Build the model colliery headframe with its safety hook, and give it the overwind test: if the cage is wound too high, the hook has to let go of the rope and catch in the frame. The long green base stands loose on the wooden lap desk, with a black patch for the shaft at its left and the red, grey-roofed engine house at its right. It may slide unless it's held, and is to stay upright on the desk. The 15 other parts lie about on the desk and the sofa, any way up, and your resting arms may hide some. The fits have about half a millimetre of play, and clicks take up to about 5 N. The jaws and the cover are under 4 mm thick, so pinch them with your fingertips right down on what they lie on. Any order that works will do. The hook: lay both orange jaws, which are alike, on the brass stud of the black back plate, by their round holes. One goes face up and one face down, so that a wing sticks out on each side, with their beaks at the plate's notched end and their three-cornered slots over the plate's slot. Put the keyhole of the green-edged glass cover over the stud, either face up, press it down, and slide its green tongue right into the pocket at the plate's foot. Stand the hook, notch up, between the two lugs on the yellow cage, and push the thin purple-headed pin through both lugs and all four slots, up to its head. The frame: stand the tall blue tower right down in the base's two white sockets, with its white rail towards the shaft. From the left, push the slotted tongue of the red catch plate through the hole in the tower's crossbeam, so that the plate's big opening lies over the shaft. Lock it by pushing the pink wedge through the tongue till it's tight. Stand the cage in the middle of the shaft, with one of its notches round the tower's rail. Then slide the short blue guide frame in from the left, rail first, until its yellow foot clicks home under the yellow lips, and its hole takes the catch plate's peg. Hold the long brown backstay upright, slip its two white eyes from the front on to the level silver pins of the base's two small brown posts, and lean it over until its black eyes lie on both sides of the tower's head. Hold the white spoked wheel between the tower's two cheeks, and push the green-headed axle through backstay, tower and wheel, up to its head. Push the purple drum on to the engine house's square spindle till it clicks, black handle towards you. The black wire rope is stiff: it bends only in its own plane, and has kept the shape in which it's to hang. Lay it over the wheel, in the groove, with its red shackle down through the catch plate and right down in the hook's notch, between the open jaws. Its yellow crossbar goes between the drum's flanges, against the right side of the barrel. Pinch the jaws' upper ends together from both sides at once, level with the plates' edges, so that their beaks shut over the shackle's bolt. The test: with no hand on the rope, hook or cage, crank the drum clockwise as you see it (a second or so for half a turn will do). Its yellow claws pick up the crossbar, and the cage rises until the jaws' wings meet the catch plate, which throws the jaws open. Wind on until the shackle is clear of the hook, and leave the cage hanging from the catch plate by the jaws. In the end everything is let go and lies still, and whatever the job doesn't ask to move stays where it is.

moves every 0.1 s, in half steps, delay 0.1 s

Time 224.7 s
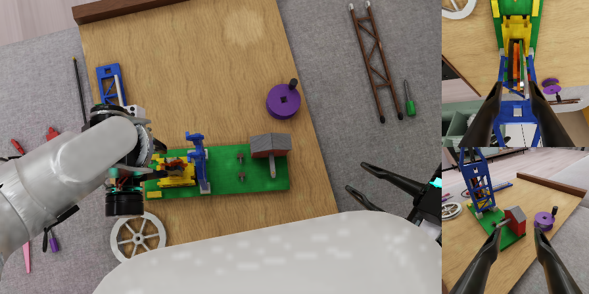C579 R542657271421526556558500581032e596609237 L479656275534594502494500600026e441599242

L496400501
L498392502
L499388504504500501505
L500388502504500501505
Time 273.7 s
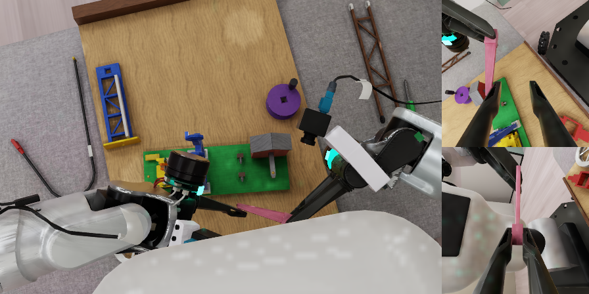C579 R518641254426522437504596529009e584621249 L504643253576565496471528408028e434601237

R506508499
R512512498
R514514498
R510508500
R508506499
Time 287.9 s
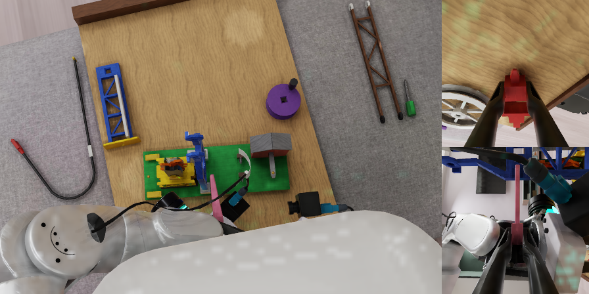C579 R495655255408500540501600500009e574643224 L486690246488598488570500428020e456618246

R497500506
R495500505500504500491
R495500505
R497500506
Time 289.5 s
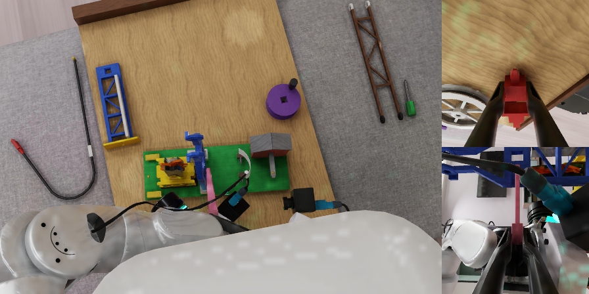C579 R494655257410500543500600500009e572644224 L486690246488598488570500428020e456618246

R517482492 L500492502
R513486494 L502492502
R513488494 L502492502
R513486494 L500492502
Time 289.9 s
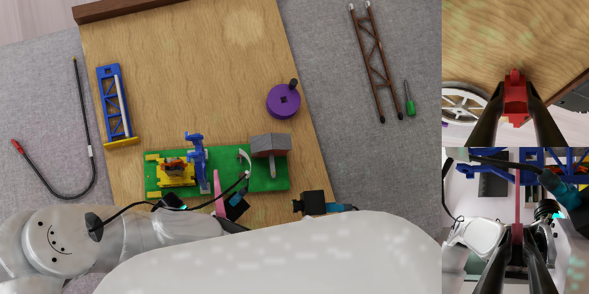C579 R496651256410499543499600500009e575642223 L486689246487598488570500428020e456617246

R511488494 L500492502
R509488495 L500492502
R509490495 L500494502
R509492495 L500494502
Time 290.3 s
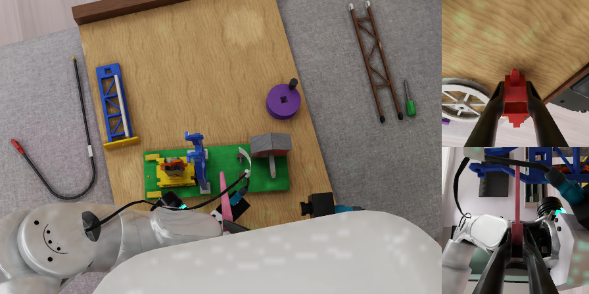C579 R498648255410499543499600500009e577641223 L486687246487598488570500428020e455616246

R509492497 L502494500
R509492497 L502494500
R507494497 L502496502
R507496497 L500496502
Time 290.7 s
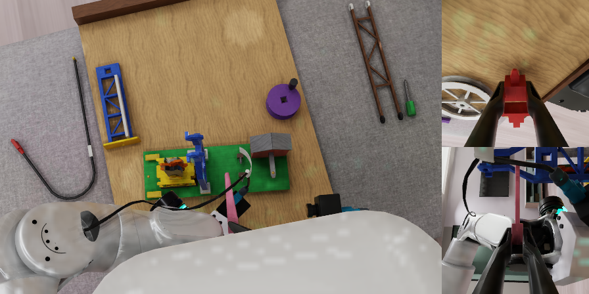C579 R500646254410499543499600500009e579640223 L486687246487598488570500428020e455615246

R505496497 L500496502
R504496499 L500496502
R504496499 L500496502
R504496499 L502496500
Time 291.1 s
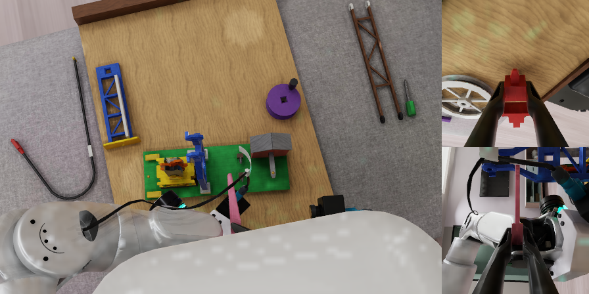C579 R501645254410499543499600500009e580639223 L486686246487598488570500428020e455615246

R505498497
R504498499 L502496500
R504496499
R504496499 L500498502
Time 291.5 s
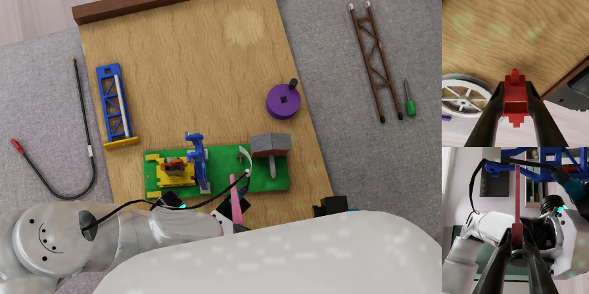C579 R501644254410499543499600500009e581639222 L486686246487598488570500428020e455614247

R504498499 L500498502
R502498498 L500496502
R503498496
R505498497
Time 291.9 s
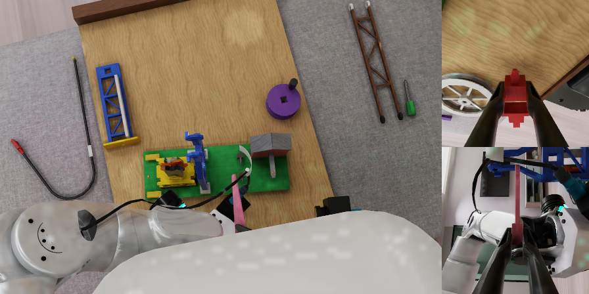C579 R502643253410499543499600500009e582638222 L486685246487598488570500428020e455614247

R504498499 L500498500
R504496499
hold
hold
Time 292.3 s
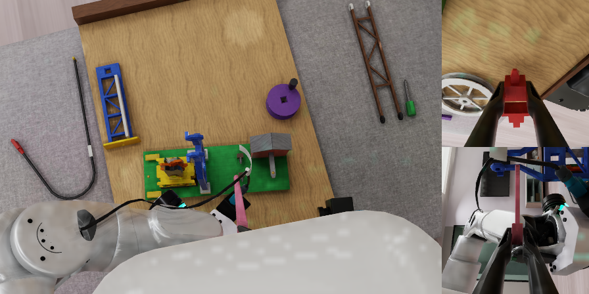C579 R503643253410499543499600500009e582638222 L486685246487598488570500428020e455614247

hold
hold
R505502497e503498492
R520502489498502500491e512490473
R534500479e523480455
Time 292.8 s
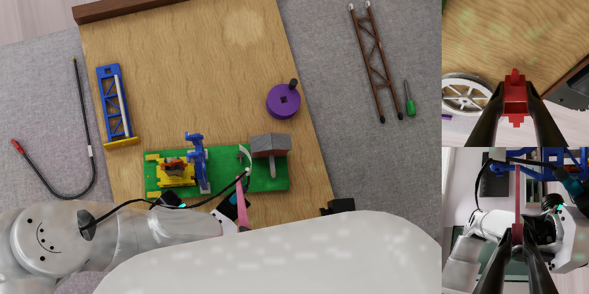C579 R504643252410500543500600500009e583637220 L486685246488598488570500428020e455614247

R541502470e528472448
R537502469e525468453
R524502477500498498491e517478470
R510500489e506490487
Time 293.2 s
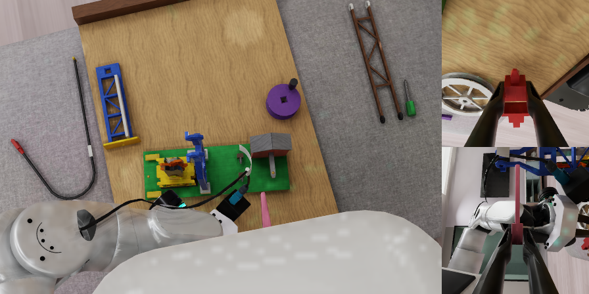C579 R511643247410500543500600499009e588632212 L486685246488598488570500428020e455614247

hold
hold
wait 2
L500496502501508496490
L497492504503514494490
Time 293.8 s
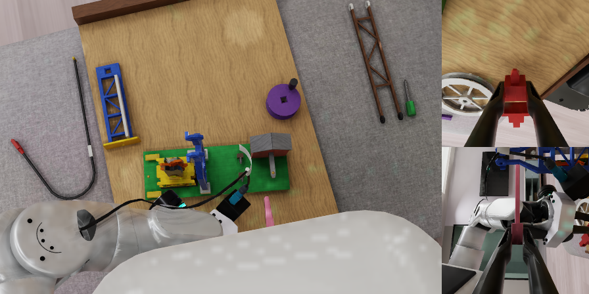C579 R512643246410500543500600500009e588631210 L486685246488599488569500428020e455613247

L493488505507524493490
L491486507507534491490
L491484509507536491490
L491484509507536491490
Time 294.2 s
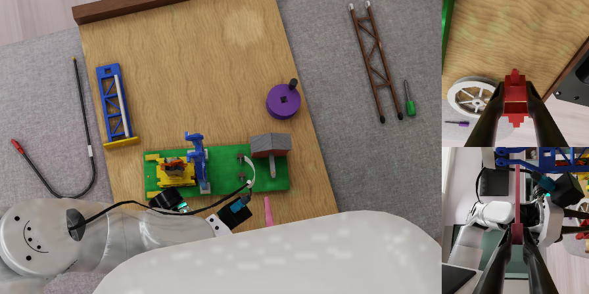C579 R512643246410500543500600500009e588631210 L485682247492600494554499416020e452610247

L491484509508536489490
L491484509508534489490e473490490
L491484507507534491490e470494487
L493486505508534489490
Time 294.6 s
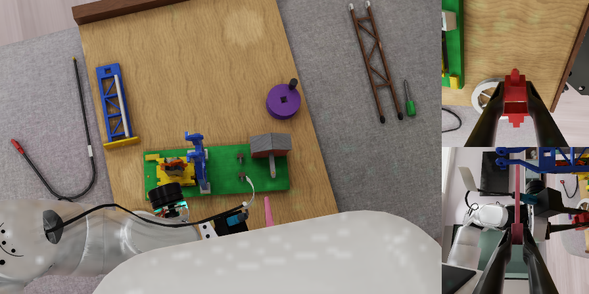C579 R512643246410500543500600500009e588631210 L483678249499600501529501404020e449605246

L493484507508534489490
L491484507507534491490
L491484509507536491490
L491484507507536491490e468498481
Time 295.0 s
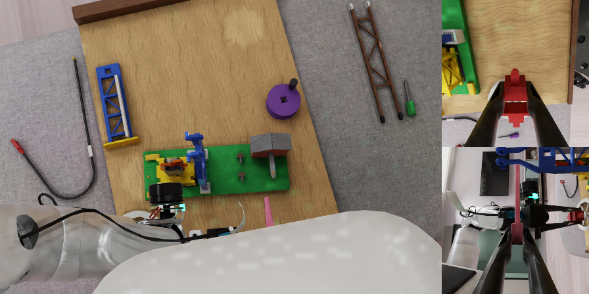C579 R512643246410500543500600500009e588631210 L482675250508599506504506400020e444602244

L491484507507534491490e463502476
L493486505506532489490
R491506505 L495488505505528491490
R483514508 L493490505505520495490
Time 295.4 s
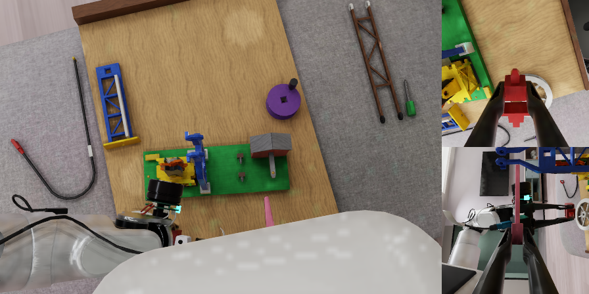C579 R511643247410500543500600500009e588631211 L481672252517598508480511403020e439601241

R478518511 L493492503505518497490e480506483
R478516511 L496492501503518496490e478510483
R478516509 L498496500501512494490
R478518509 L498496502503510496490
